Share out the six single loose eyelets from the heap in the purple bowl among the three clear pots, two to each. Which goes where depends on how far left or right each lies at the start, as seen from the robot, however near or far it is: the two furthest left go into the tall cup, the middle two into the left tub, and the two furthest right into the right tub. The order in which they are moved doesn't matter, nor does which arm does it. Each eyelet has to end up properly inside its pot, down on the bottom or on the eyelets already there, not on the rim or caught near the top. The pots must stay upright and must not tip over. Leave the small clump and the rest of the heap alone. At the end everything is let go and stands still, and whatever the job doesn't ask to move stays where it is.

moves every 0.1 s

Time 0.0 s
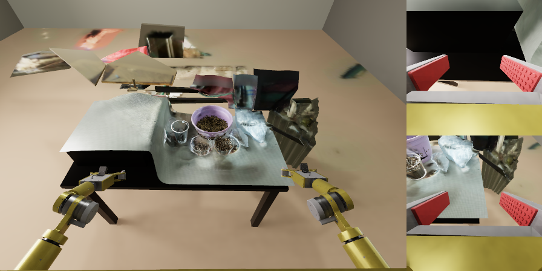C547 R604698378503567575600499497085e606644236 L391702377499569573600502500085e386643237 E500547

R500496500500500500460
R499495498499500500460 L500498502
R499497498499500500460e515498501 L500498502
R499502498499500500477e514498500
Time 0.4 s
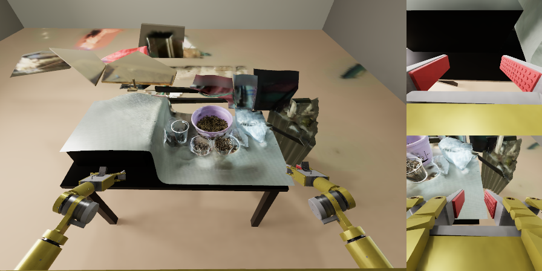C547 R604696379503566575600499496033e607643237 L391702377499569573600502500085e386643237 E500547

R500504498
R500503498
R500503498
R499503498
R499504498
R499503498
R499503497
R500503497
R500504498
R499503498
R499503498
R501505497499501501500e504499500
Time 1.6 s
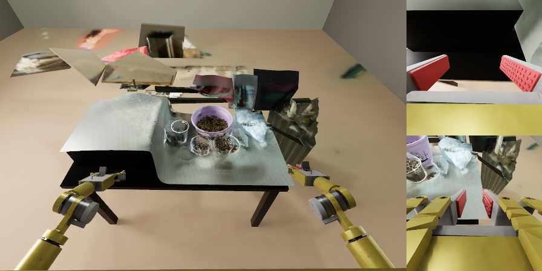C547 R604695379503566575600499496031e610643237 L391702377499569573600502500085e386643237 E500547

R507508495496504505500e511498505
R514512491491508509500e518496513
R519513488487513512500e526493520
R523512484485516514500e532490524
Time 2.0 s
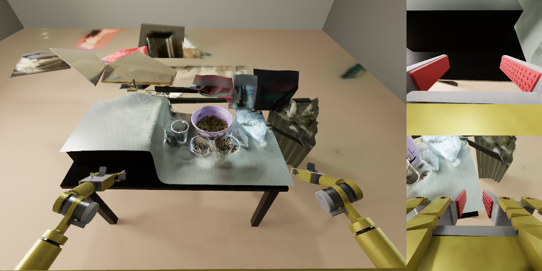C547 R610700374503577564597513480031e617641243 L391702377499569573600502500085e386643237 E500547

R526508478482518515500e537486526
R527504471480521514500e539481528
R529497466479522512500e540477528
R529491459478522510500e540474526
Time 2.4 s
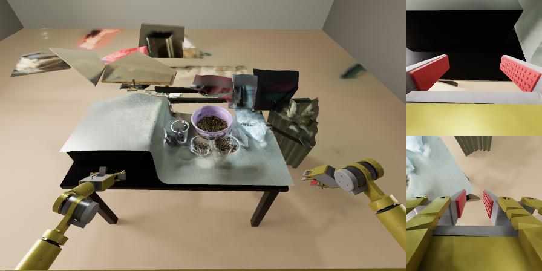C547 R621701361500593537580522445031e633633254 L391702377499569573600502500085e386643237 E500547

R529483456478521508500e538472524
R527478455479520505500e534471521
R526475458482518502500e530472517
R523476463485514501500e525476512
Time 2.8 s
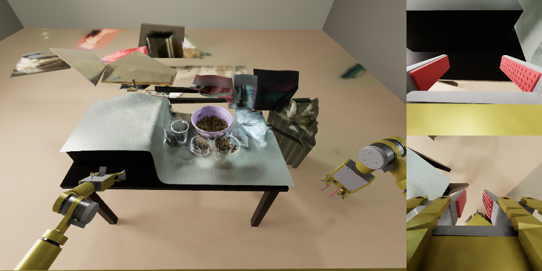C547 R630692343499600510559508420031e646622262 L391702377499569573600502500085e386643237 E500547

R518480471488510500500e518481509
R511488482493506499500e510488505
R505496492497502499500e504495501
R502500496
